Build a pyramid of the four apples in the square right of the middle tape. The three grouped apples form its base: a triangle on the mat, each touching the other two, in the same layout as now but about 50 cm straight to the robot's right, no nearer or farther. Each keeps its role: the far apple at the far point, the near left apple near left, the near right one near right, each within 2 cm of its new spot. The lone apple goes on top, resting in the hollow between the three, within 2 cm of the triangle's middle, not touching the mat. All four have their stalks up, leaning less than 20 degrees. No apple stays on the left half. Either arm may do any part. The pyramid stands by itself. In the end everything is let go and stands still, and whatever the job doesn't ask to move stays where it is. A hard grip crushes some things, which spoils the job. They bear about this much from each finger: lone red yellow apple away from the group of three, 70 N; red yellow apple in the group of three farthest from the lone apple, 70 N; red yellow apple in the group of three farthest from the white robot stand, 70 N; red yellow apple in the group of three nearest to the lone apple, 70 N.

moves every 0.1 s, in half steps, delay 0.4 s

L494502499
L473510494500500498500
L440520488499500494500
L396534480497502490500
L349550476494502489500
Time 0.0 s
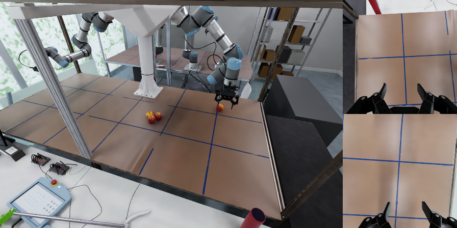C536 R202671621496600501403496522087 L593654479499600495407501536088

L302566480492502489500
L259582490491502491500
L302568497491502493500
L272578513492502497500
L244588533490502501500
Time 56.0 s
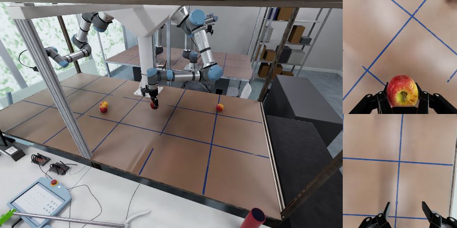C536 R202671621496600501403496522087 L462690535501600500464500593075

L244578561
L291560555
L260556579
L243546601
L294534587
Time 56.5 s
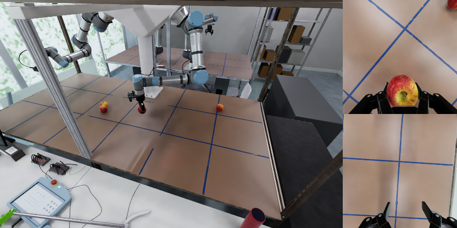C536 R202671621496600501403496522087 L430704538501600500464500593075

L277524609
L277512623
L324504603
L322496613
L338488613
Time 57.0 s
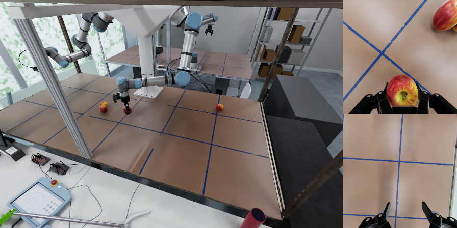C536 R202671621496600501403496522087 L395712550501600500464500593075

L353484607
L381482589
L420484561
L451488537
L472492520
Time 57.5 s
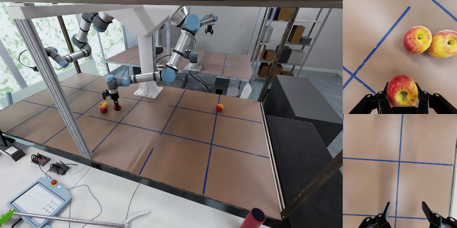C536 R202671621496600501403496522087 L369713567501600500464500593075

L485494510
L491496505
L494496503
L494496503
L496496501
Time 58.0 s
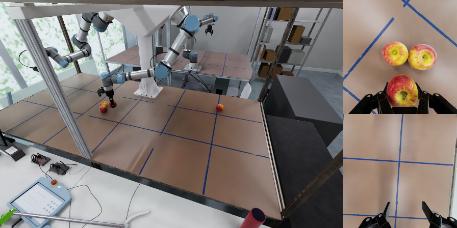C536 R202671621496600501403496522087 L359712574501600500464500593075

hold
hold
hold
hold
hold
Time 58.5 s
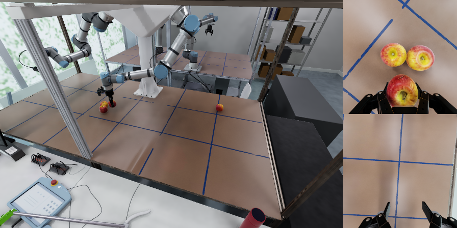C536 R202671621496600501403496522087 L358711574501600500464500593075

L496508499
L492514497
L485520496
L483522496
L481524496
L479524497
L477522497
L477520497
L479518497
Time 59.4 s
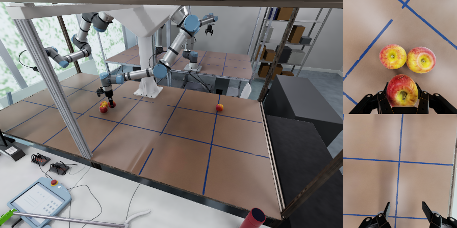C536 R202671621496600501403496522087 L357713574501600500464500593075

L481516496
L486514498
L490512499
L492510499
L496508501
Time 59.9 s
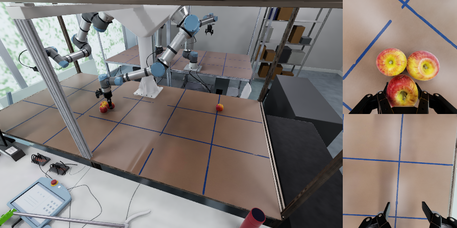C536 R202671621496600501403496522087 L353716573501600500464500593075

L496504501498500502514
L498502502498500502514
L498500502498500502514
L500500502500500500514
L502488502500500500513
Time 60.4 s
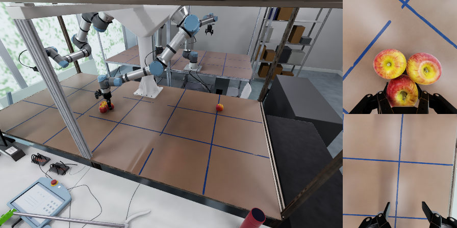C536 R202671621496600501403496522087 L352718573501600500464500593075

L504476501
L504444499
L504418499
L510384497
L517358494
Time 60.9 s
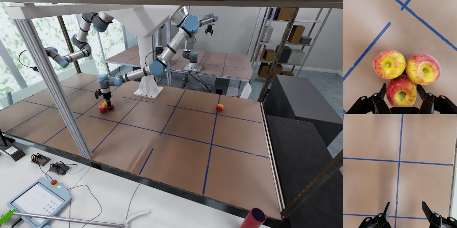C536 R202671621496600501403496522087 L352717573500600500464500593088

L531344494
L544334494
L538372495
L530412496
L520450495
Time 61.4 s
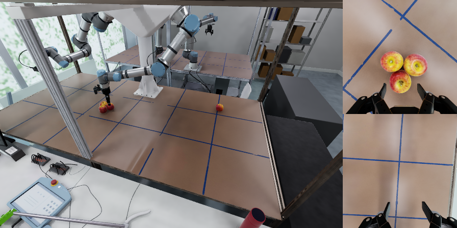C536 R202671621496600501403496522087 L352704574500600500464500593088

L512474496
L507488495
L503496495
hold
L500504498
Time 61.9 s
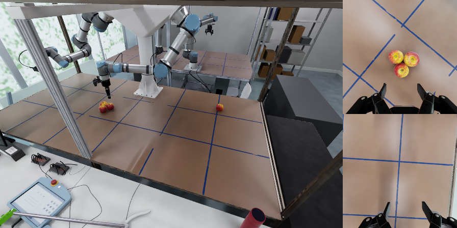C536 R202671621496600501403496522087 L357686573500600500464500593088

L498504500
L498504500
L498504500
hold
hold
hold
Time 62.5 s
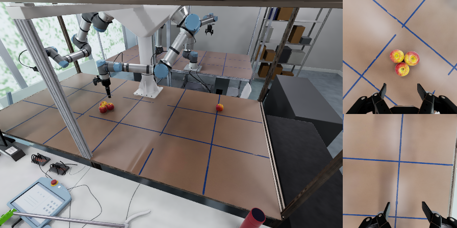C536 R202671621496600501403496522087 L357685573500600500464500593088

L498498502
L498498502
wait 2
L508500499
L529506488500498498500
L561516472502494498500
L606528451501490496500
L652532429503488495500
L696532415503484494500
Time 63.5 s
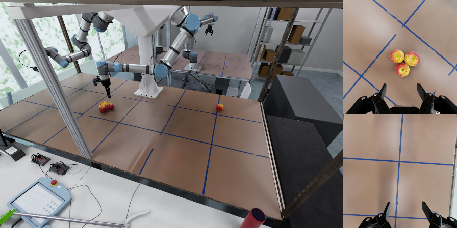C536 R202671621496600501403496522087 L357685573500600500464500593088

L740526409503482494500
L696518427503484494500
L723508429503482494500
L750496436503480494500
L703494450503484495500
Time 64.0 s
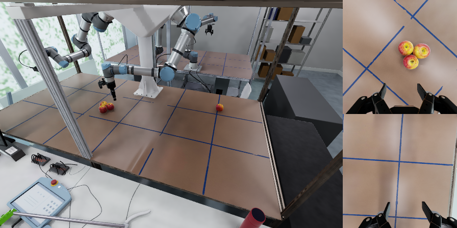C536 R202671621496600501403496522087 L373689566501600501460500591088

L736480454503482495500
L759464463505480495500
L712466473503484495500
L736450482503482495500
L748436495505482495500
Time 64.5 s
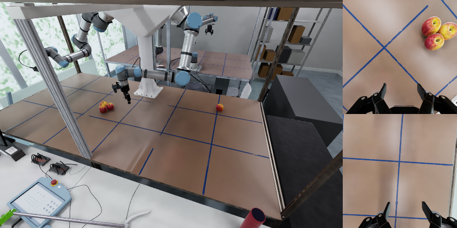C536 R202671621496600501403496522087 L406690556504600503452499587088

L700446499503484495500
L711434510503484495500
L711424520503482495500
L712416528503482495500
L698414534504482497500
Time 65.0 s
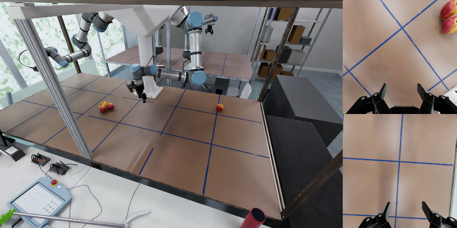C536 R202671621496600501403496522087 L440684552506600505444499583088

L668422534504484497500
L625438527504488497500
L583458519502492498500
L550476511
L527486506
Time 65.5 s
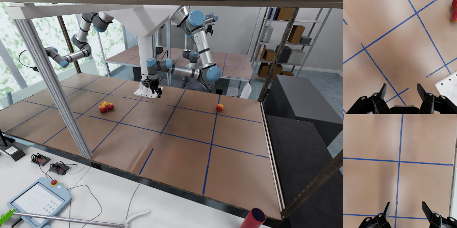C536 R202671621496600501403496522087 L474672556507599508437498577088

L514494502
L508496501
L506498499
L504500499
hold
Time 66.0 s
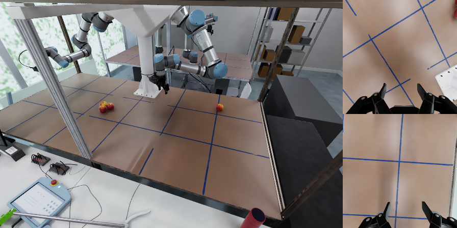C536 R202671621496600501403496522087 L483667558507599509434498575088

hold
L507506495
L526518484502498500500
L556540470502496498500
L599564454501492496500
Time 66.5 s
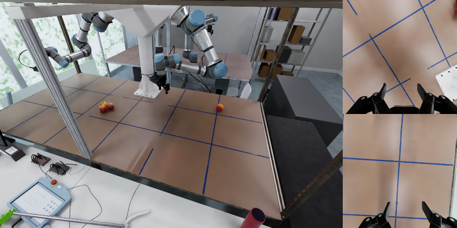C536 R202671621496600501403496522087 L484666558508599509434498575088

L647586440503488495500
L699602433503484494500
L749612432503482494500
L707588450503484494500
L743586461503484494500
L777580477503482494500
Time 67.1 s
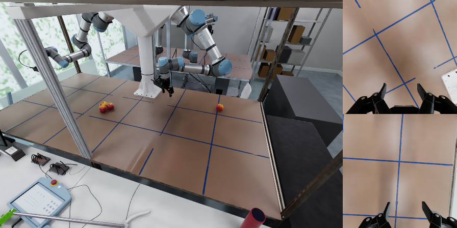C536 R202671621496600501403496522087 L497674552509599510431499572088

L728562487503484495500
L769558504503482495500
L701540509504486497500
L744534529504484497500
L778526555504482497500
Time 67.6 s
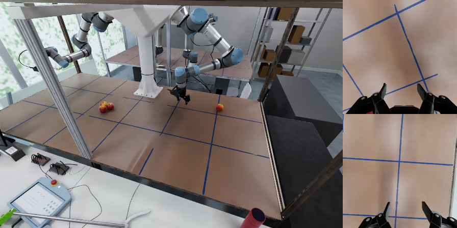C536 R202671621496600501403496522087 L534688545511599513424500565088

L731518551504486497500
L755508576504484497500
L759496596504482497500
L703494581504486497500
L705486597504486497500
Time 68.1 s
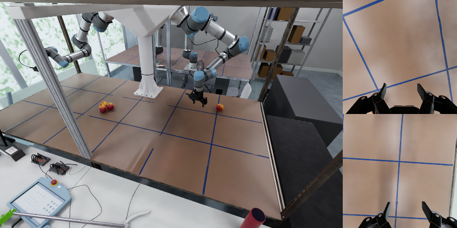C536 R202671621496600501403496522087 L566693547512598515419500559088

L687480602504486497500
L669478600504488499500
L637480584502490500500
L593484560502494500500
L555490537
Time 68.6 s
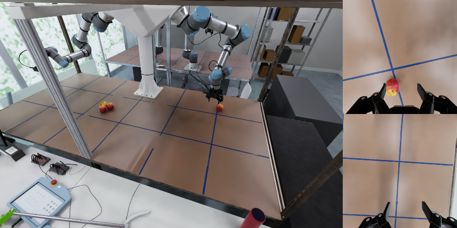C536 R202671621496600501403496522087 L600693559511598518415500552088

L529496520
L514498510
L507500505
L504500501
hold
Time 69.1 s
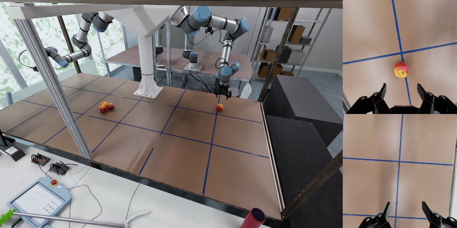C536 R202671621496600501403496522087 L619691571511597520412500548088

hold
hold
hold
L498512500
L496522501
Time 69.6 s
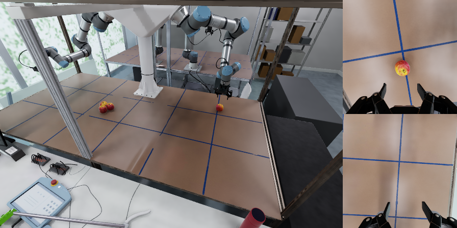C536 R202671621496600501403496522087 L620690572511597520412500548088

L494532501
L494538501
L494542499
L494542499
L494544499
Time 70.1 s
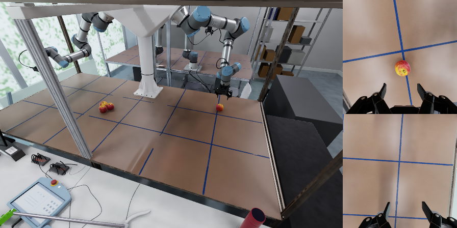C536 R202671621496600501403496522087 L620692572511597520412500548088

L494544499
L494544501
L494546501
L494546501
L494546501
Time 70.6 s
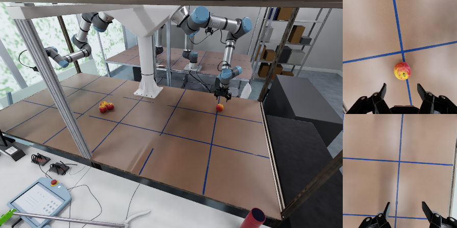C536 R202671621496600501403496522087 L620697572511597520412500548088

L494546499
L494544499
L494544499
L496544499
L496546499
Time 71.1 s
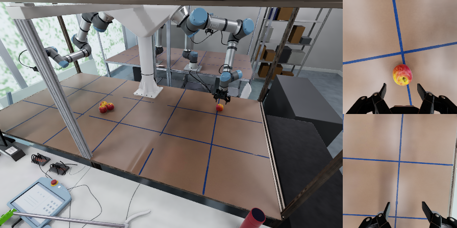C536 R202671621496600501403496522087 L619705572511597520412500548088

L496546499
L496546499
L496546499
L496540499
L496536499
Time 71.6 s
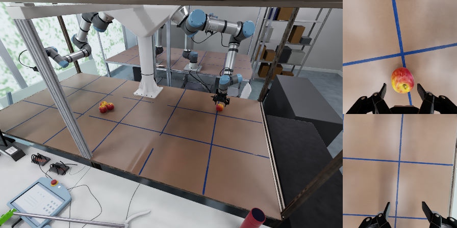C536 R202671621496600501403496522087 L619711572511597520412500548088

L496528499
L498522498
L498514500
L498508500
L498504500498500500465
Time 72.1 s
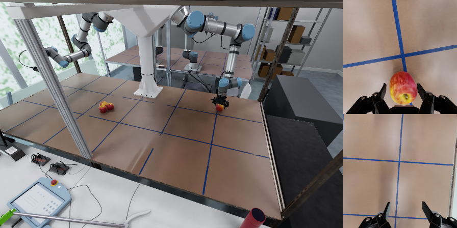C536 R202671621496600501403496522087 L619717572511597520412500548088

L496500501498500500465
L496500501500500502465
hold
L498498500500500500475
L500498500500500500482
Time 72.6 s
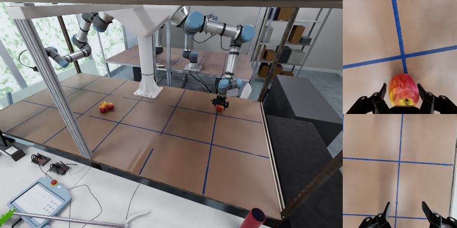C536 R202671621496600501403496522087 L619719572511597520412500548088

L500500500500500500482
L500500498500500500482
hold
hold
L500486500
